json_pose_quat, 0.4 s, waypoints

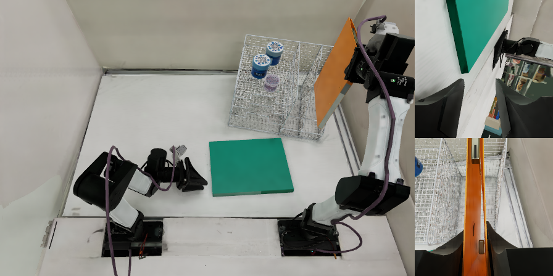R 408 -400 380, 89 -13 -45, -16 -99 -3, 14. L 163 66 51, 14 -93 -34, 6 -33 94, 41. Camera -170 42 953, 51 0 -86, -1 -100 -1
{"right": {"position": [0.408, -0.400, 0.380], "rotation": [0.029, 0.847, -0.077, 0.526], "gripper": 0.014}, "left": {"position": [0.163, 0.066, 0.051], "rotation": [0.574, 0.815, 0.063, 0.039], "gripper": 0.041}}

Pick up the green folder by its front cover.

{"right": {"position": [0.434, -0.417, 0.384], "rotation": [0.056, 0.822, -0.079, 0.561], "gripper": 0.000}, "left": {"rotation": [0.575, 0.815, 0.063, 0.035]}}
